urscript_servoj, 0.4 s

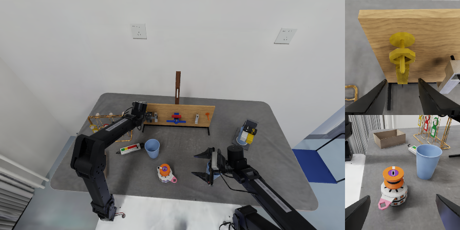R joints 18 55 28 -9 -57 -33, 196 -89 178, 15 92 -35, 99 -16 0, 77. L joints -14 103 76 -16 -12 -11, 494 208 157, 74 2 -67, 3 -100 0, 37. Camera -101 2 845, 67 4 -75, 7 -100 1
servoj([0.3154, 0.9602, 0.4972, -0.1657, -0.9877, -0.5820]) # right
rq_move(39) # right
servoj([-0.2459, 1.7890, 1.3336, -0.2723, -0.2130, -0.1923]) # left
rq_move(151) # left

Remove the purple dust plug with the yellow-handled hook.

rq_move(42) # right
servoj([-0.2281, 1.8781, 1.3851, -0.2245, -0.1999, -0.1760]) # left
rq_move(255) # left
